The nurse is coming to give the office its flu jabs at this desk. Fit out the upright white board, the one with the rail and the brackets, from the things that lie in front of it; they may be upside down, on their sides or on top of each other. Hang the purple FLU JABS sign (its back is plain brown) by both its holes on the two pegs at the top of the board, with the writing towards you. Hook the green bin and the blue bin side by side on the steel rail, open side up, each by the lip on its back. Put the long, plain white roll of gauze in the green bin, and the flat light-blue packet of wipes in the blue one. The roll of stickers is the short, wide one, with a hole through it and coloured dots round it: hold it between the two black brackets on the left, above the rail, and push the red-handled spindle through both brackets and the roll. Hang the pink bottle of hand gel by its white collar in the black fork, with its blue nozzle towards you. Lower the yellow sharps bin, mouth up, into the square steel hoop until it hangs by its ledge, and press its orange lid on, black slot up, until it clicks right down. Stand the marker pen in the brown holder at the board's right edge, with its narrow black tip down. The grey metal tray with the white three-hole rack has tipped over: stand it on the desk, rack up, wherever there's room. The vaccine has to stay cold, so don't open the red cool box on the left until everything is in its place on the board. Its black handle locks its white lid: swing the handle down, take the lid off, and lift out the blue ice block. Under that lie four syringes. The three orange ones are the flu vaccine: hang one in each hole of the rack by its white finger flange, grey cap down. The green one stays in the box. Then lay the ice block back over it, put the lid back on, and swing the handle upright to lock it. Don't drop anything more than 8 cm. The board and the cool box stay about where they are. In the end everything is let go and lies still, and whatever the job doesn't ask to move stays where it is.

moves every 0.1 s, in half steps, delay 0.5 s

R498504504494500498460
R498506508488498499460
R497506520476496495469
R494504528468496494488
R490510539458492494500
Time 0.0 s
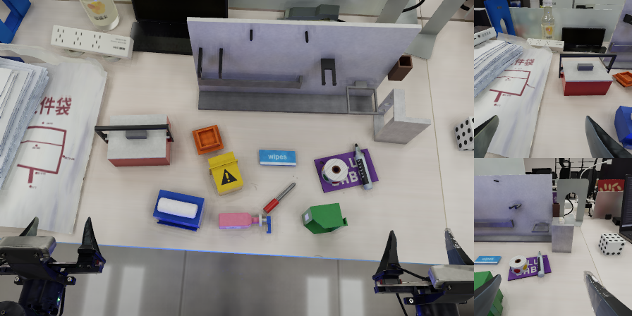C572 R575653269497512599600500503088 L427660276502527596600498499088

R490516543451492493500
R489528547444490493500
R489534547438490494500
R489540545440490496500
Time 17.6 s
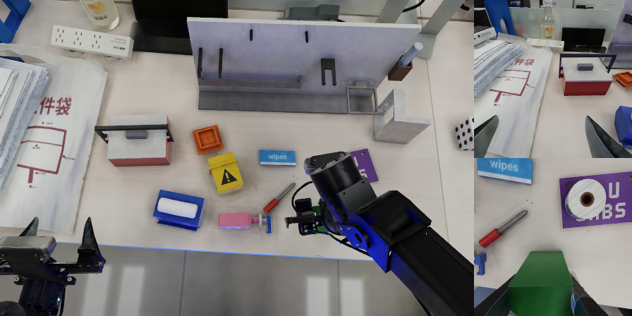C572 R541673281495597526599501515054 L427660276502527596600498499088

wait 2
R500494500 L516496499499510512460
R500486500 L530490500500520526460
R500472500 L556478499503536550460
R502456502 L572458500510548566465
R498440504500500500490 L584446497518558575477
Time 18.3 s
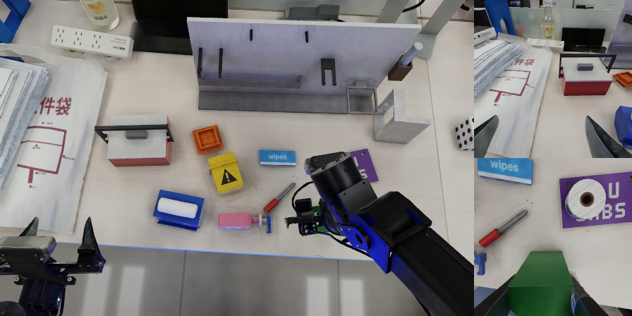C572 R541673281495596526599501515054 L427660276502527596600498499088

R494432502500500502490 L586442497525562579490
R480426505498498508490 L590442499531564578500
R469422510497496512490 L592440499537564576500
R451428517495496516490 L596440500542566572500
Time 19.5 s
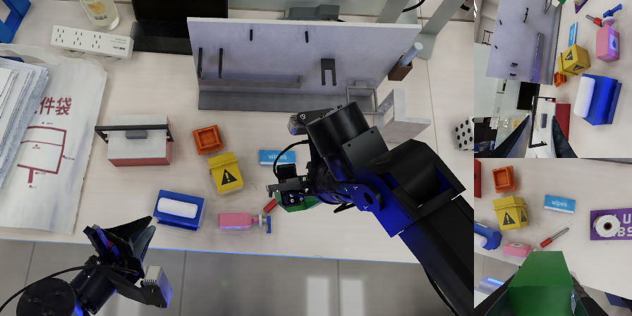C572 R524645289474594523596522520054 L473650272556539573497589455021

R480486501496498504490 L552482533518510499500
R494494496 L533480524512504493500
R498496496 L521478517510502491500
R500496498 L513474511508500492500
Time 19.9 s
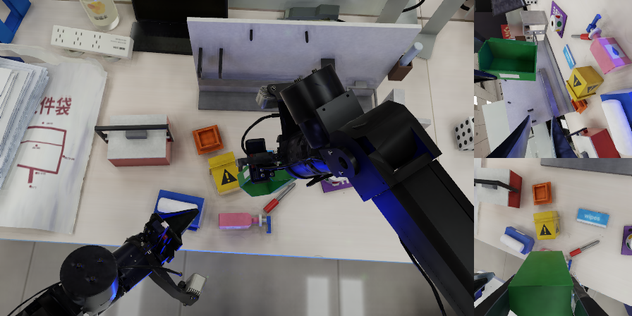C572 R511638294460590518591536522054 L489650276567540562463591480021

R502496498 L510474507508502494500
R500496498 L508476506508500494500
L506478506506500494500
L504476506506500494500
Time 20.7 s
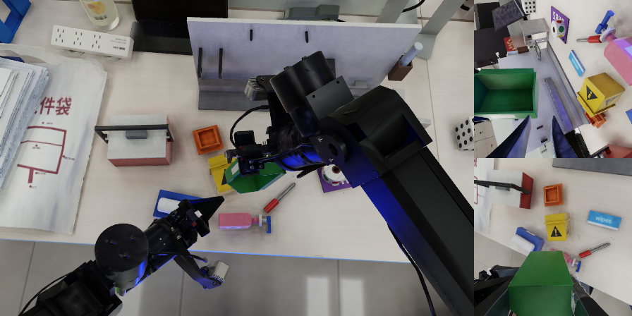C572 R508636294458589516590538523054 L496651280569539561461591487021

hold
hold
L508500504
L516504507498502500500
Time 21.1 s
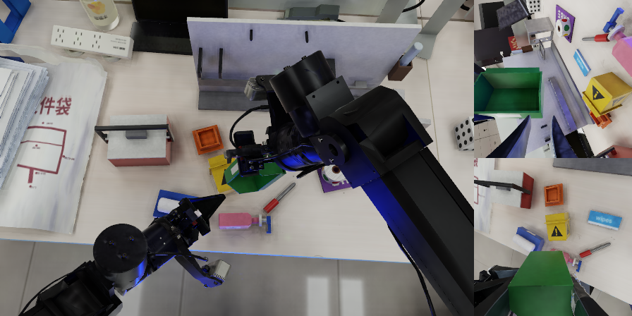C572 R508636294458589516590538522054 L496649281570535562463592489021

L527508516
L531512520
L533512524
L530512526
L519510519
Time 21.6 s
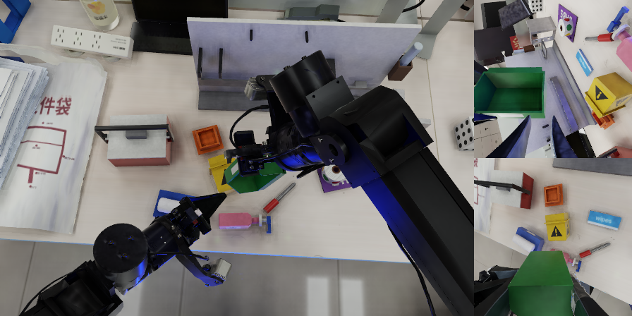C572 R508636294458589516590538522054 L498649282570535562463592489021

L513506511
L506502506
L502500504
hold
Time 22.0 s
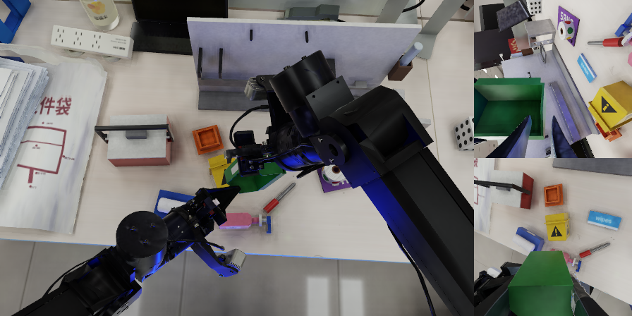C572 R508636294458589516590538522054 L504651286571536561463592489021

L498502502
L498502502
L498502502
hold
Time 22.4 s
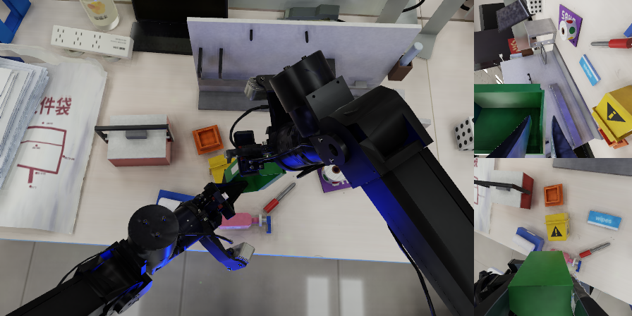C572 R508636294458589516590538522054 L506652287571536561463592489021

hold
L500502502500500500479
L500502500500500500480
L500500500500500500492
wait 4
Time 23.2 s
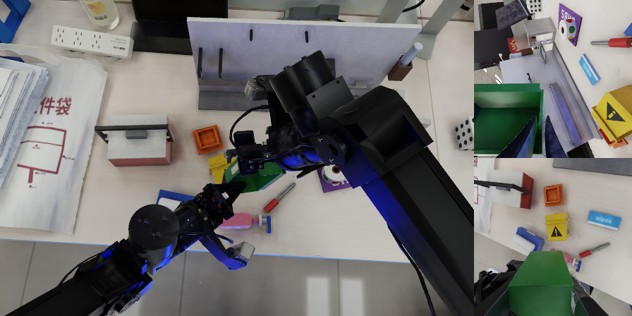C572 R508636294458589516590538522054 L505652287570536561463592488002

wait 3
R500500500500500500515
R502500500500500500515
R506490498500500500511
R510480495
R520462493 L500500498498500498499
R527452488 L498500498496498496499
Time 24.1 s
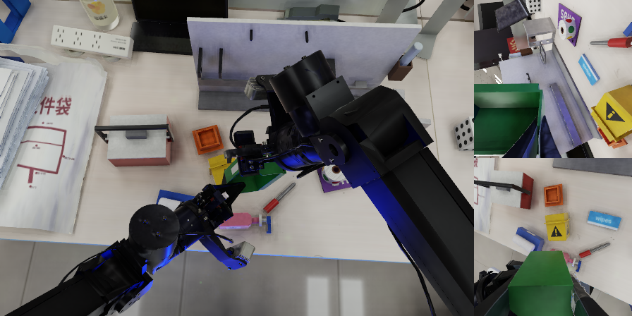C572 R508636294458589516590538522056 L505652287570536561463592488002

R543448481506502500500 L498504500483486489499
R555450475512504499500 L498508502473474482499
R570460470522508501500 L497516512456456469499
R580472469530510500500 L497520522446444459499
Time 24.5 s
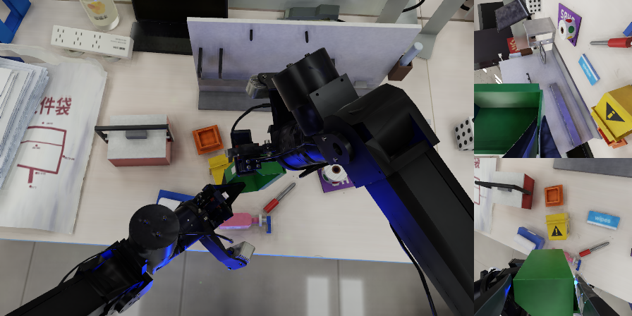C572 R509632294458589517590538522067 L505652287570536561463592488002

R586494471536512500500 L498524530443434449499
R591506475540512498500 L496524534445430445499
R597520472542514496500 L496524542448428441499
R602526470546516491500 L497522548452426439499
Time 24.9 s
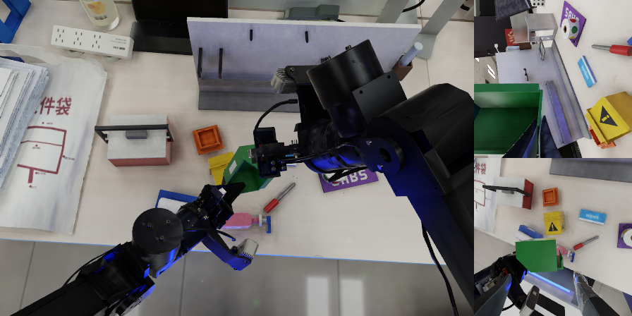C572 R519623289458588523590537522067 L506652288566537566476593471002

R612534465547518487500 L497524554458426434499
R618538465549520485500 L495526558464426434499
R620542465549522481500 L496528568472424432499
R618540463549522477500 L497526578476424431499
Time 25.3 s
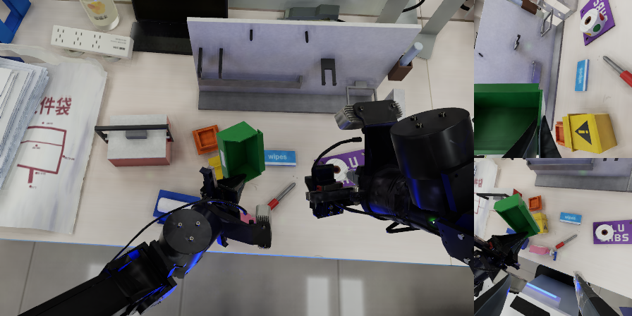C572 R537625281462581545592532521067 L507655294549543576524578442002

R602532468541520476500 L497526588482430435499
R585526473535516476500 L494526597489436441499
R551514485523510483500 L491528593493450454499
R526506492513504489500 L491526585496462466499
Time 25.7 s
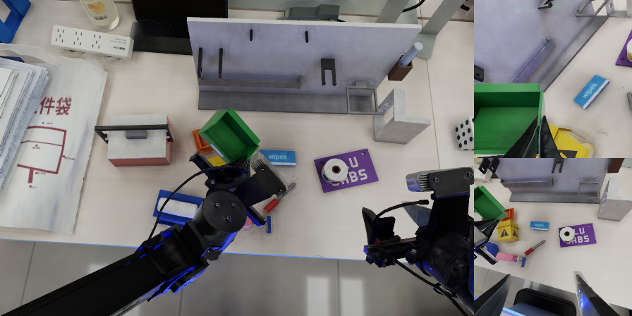C572 R559634272476567570597519516067 L508659306530545584575544450002

R508498502508500494500 L492522573499476480499
R504498504 L494520562499484490499
R502498504 L495518546498492498499
L496516536
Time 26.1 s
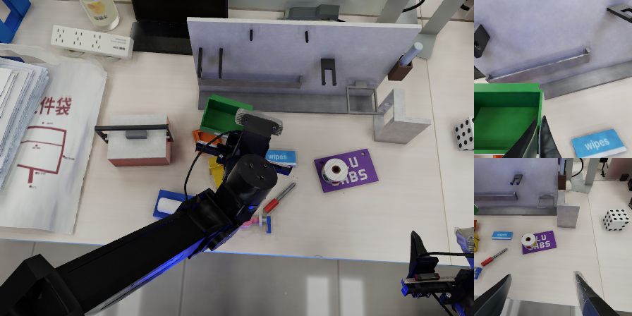C572 R576640266494552585600504504067 L509663324512544589598508483002

L495512522
L497510512
L496508504
L496506500
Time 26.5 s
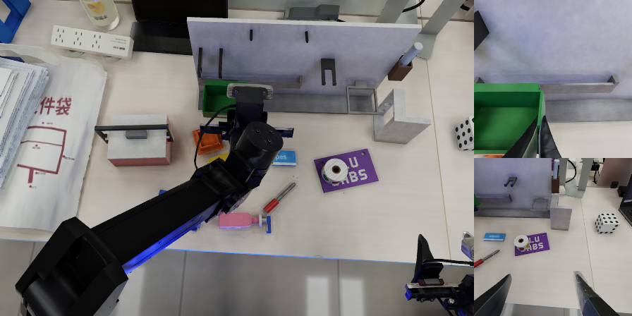C572 R577640266495550586600501504067 L508666337507543590600497494002

L496506500
L496506500
L496506498
L496506498
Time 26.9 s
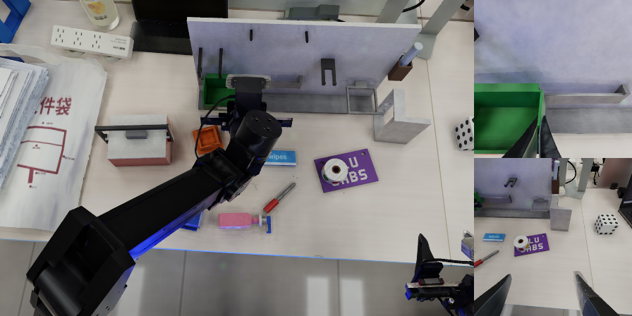C572 R577640266496549587600501505067 L508667340507543590600496494002

L496504500
L496504500
hold
hold
hold
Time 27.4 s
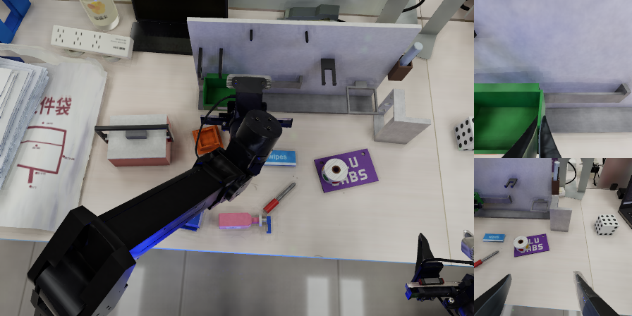C572 R577640266496549587600501505067 L508667340507544590600497494002

hold
hold
hold
hold
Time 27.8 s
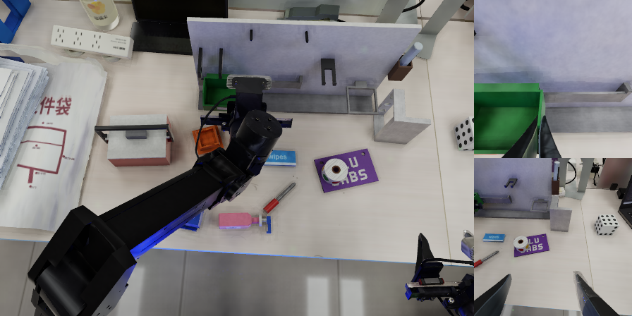C572 R577640266496549587600501505067 L508668340506544590600498494002

L500502506
L499504510
L499504510500500498499
L502504508
L506506504
L508508502
L508510502
L506512502
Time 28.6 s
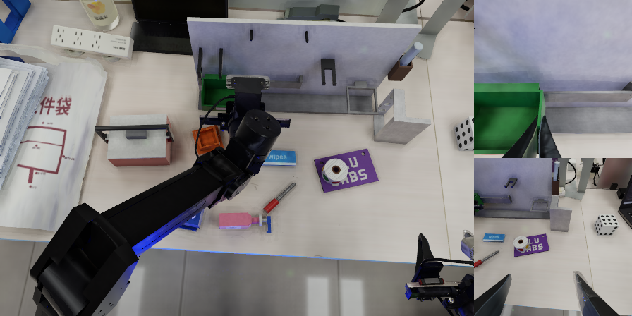C572 R577640266496549587600501505067 L507670341505545589600499495002

L506506502
L506498500
L506496500
L506496500
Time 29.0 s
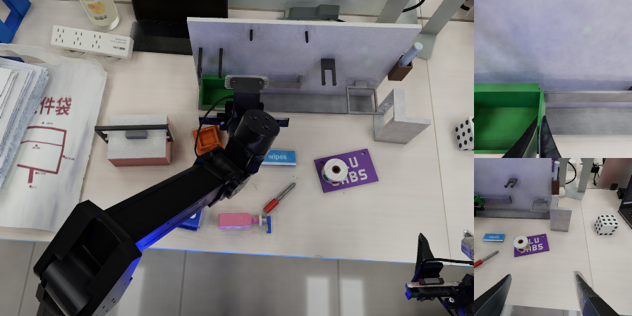C572 R577640266496549587600501505067 L507671341505544589600499496002

L506496500
L506498500
L504498500
hold
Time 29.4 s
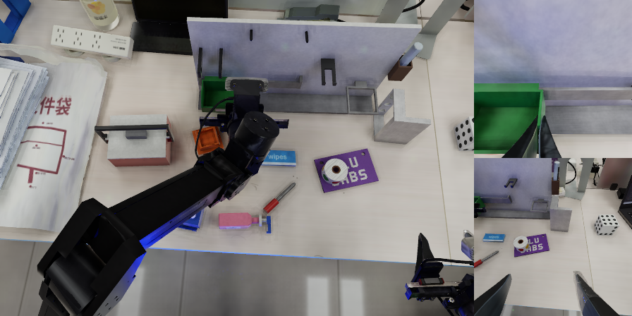C572 R577640266496549587600501505067 L507673341505545589600499495002

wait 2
L502498500500500498540
L502498500500500500540
L500496496500500500540
L498496492500500500522
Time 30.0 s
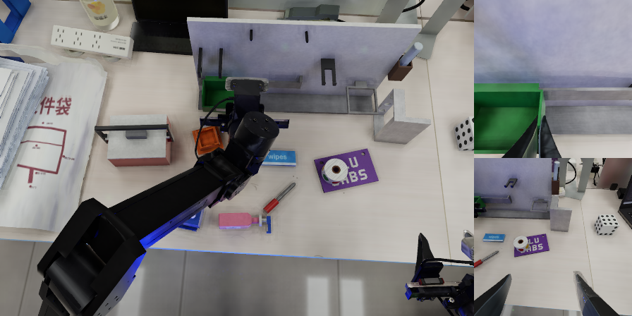C572 R577640266496549587600501505067 L507673341506544590600498495002

L499488476500500500509
L500478464
L499466446498498496500
L492464436494496494500
L472460426481492487500
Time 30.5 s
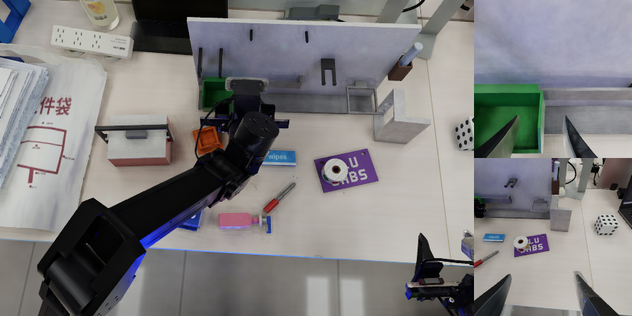C572 R577640266496549587600501505067 L507673341506545589600498495051

L457462416469488478500
L436464408452480467500
L420472404438472460500
L406482405427462456500
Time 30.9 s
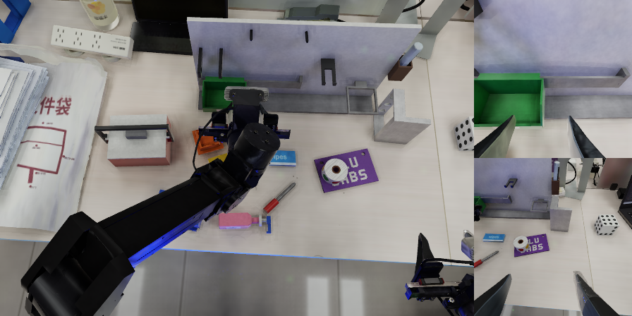C572 R577640266496549587600501505067 L507668332507546589600495494053

L402488408423454456500
L407494411423446458500
L411496413424442460500
L417502419424438464500
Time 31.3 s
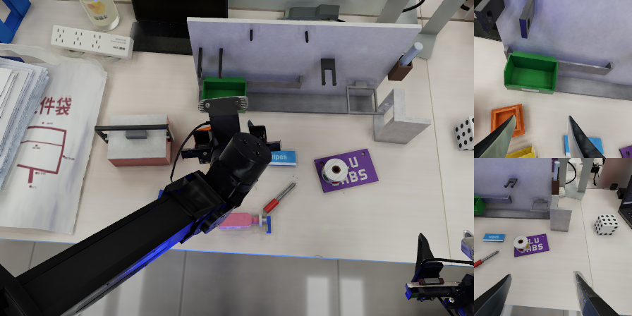C572 R577640266496549587600501505067 L497658316510565576597475508053

L423502422426436466500
L436510430432438472500
L446514433436440476500
L465526446447450481500
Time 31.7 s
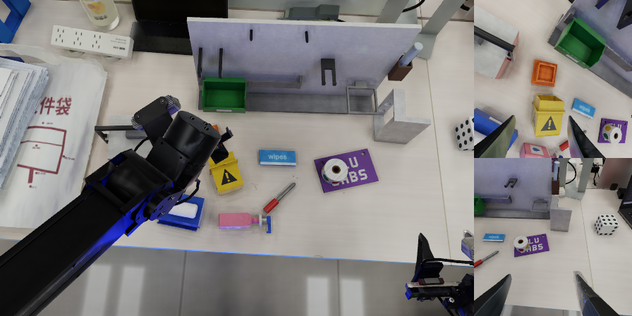C572 R577640266496549587600501505067 L480655303513589544577463552053

L477538457453458487500
L490546469467472492500
L498544474478482495500
L503530484488492499500
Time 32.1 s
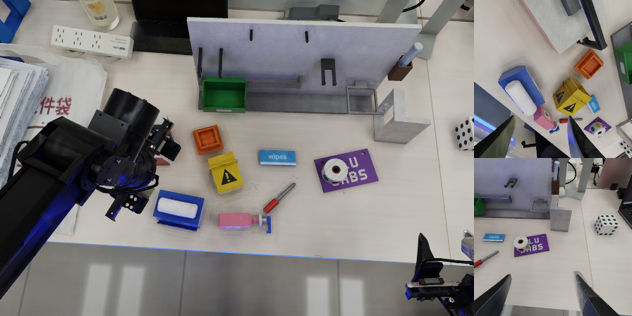C572 R577640266496549587600501505067 L466656292521597512542480588053

L503520490492496498500
L500510492494498500500
L499506490494500500500
L499506490494500500500
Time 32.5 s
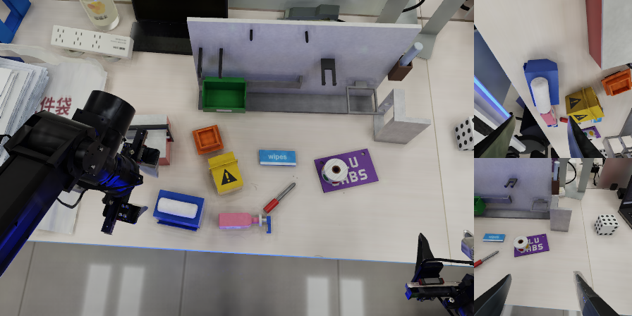C572 R577640266496549587600501505067 L464662286526596498522496597053

L499506490494500500500
L499504490494500502500
L497504490494500502500
L498502494
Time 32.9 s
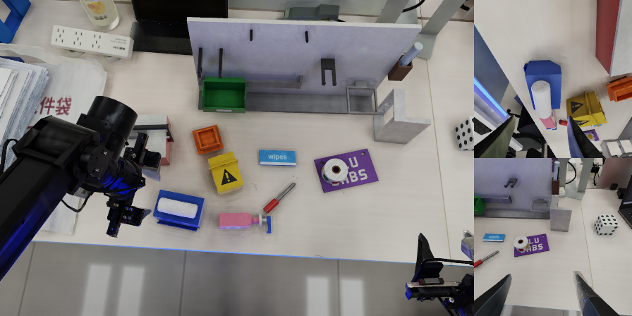C572 R577640266496549587600501505067 L464664286527596498521496598053

hold
hold
hold
hold
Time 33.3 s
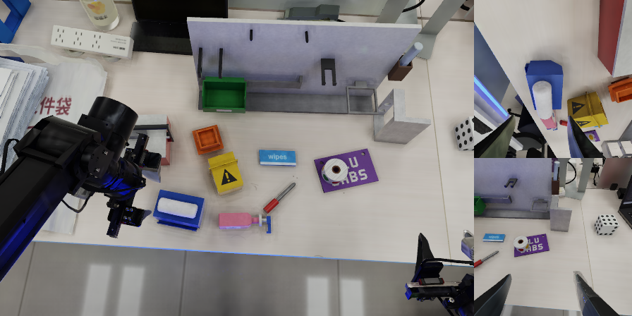C572 R577640266496549587600501505067 L464665286527596496520498598053

hold
L502510500
L504522500
L508538500
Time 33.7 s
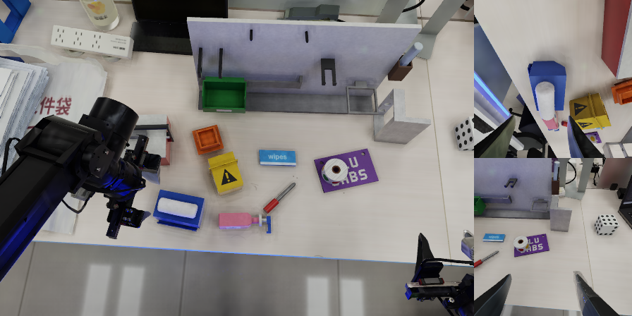C572 R577640266496549587600501505067 L464665285527596495520499598053

L512548499
L514550501
L514548503
L510534503
L506522504
L502510504
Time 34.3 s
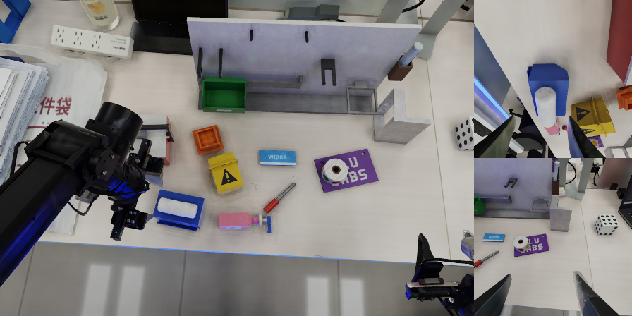C572 R577640266496549587600501505067 L465671284526596494521500598053

L500506502
hold
hold
hold
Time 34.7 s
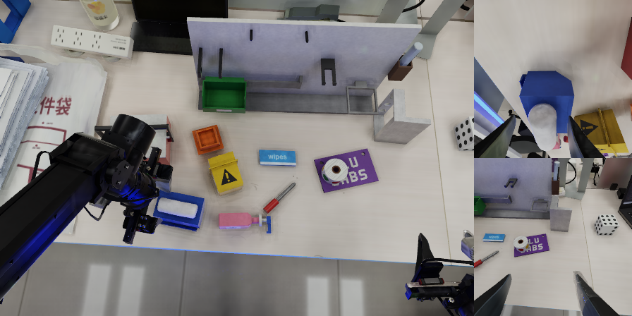C572 R577640266496549587600501505067 L467677284527596495521500598053

L498502500502498502462
L498502500502498502462
L500500500500500500475
L500498502500500500490
L500498500500500500491
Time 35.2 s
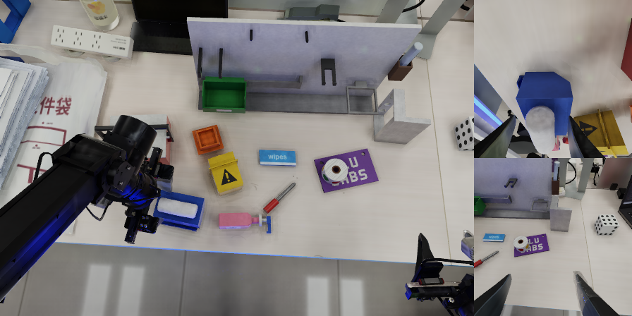C572 R577640266496549587600501505067 L467678284527596495520499598053

L500498500500500500492
hold
hold
hold
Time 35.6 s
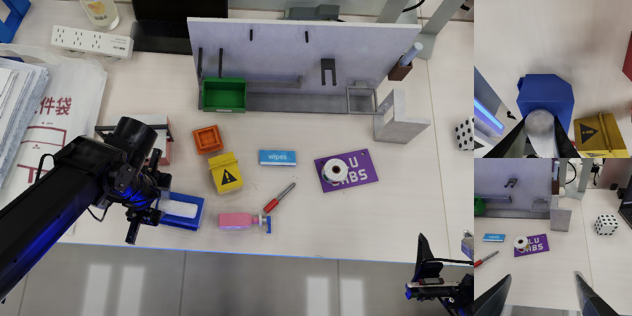C572 R577640266496549587600501505067 L467678284526596495520499598025

hold
L500488500
L500478500
L502454506506502502490
L505436512512506505490
L516420535531512514490
L523416553547516521490
L537422584564518528490
L544430608576518530490
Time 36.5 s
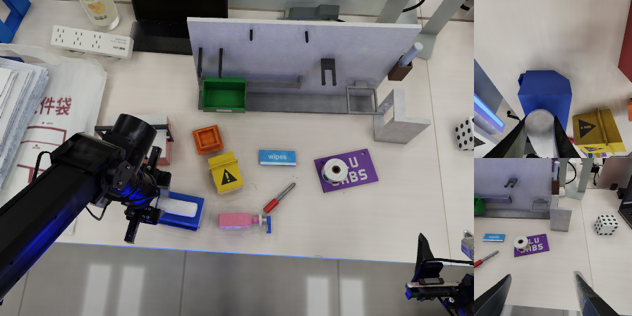C572 R577640266496549587600501505067 L467674285526597496520499598025

L554446629580512529490
L556460637580506527490
L554476635576500524490
L550484631571496520490
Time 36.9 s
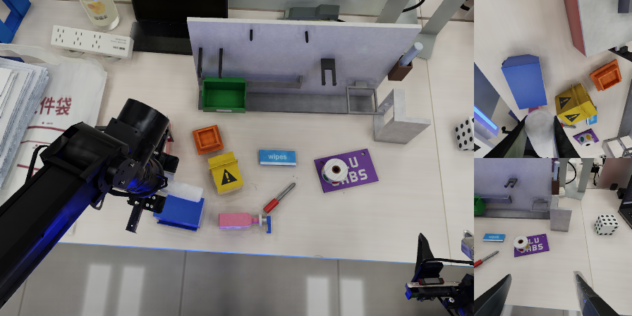C572 R577640266496549587600501505067 L473659294516597520531476592024

L539500614557492513490
L530512596547492509490
L518520573532494504490
L509524558522496503490
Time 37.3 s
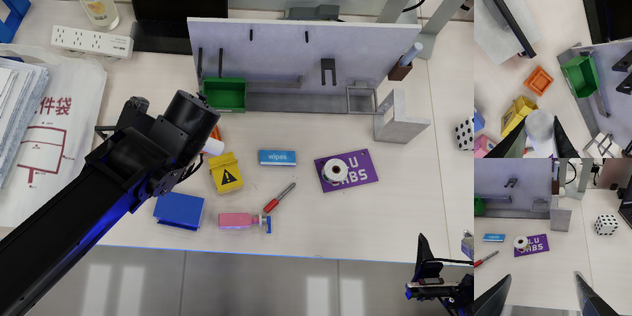C572 R577640266496549587600501505067 L483652316503579562545444570024

L502524540512496501490
L498524530508496502490
L499510520506498500490
L501500516506498500490
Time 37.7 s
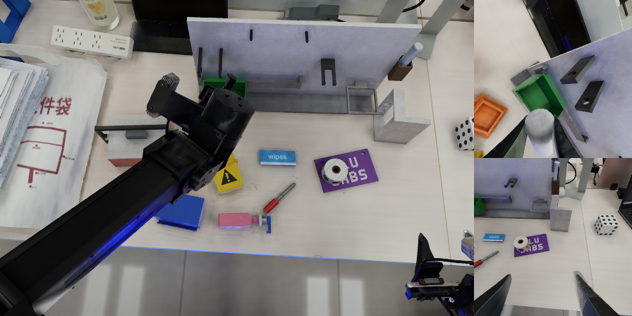C572 R577640266496549587600501505067 L490657333496559581548430553024

L499496512506498500490
L499496510
L498494508
L498496506
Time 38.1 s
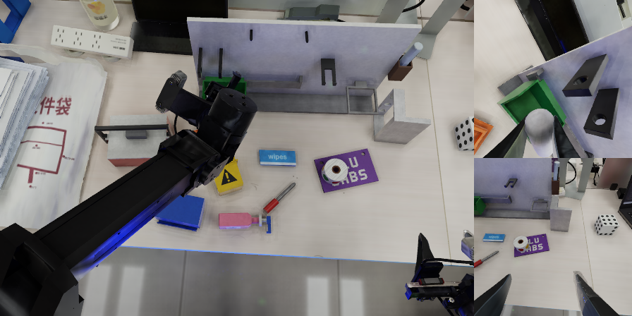C572 R577640266496549587600501505067 L491663337495557582549429552024

L498496506
L498496506
L498496504
L498498502
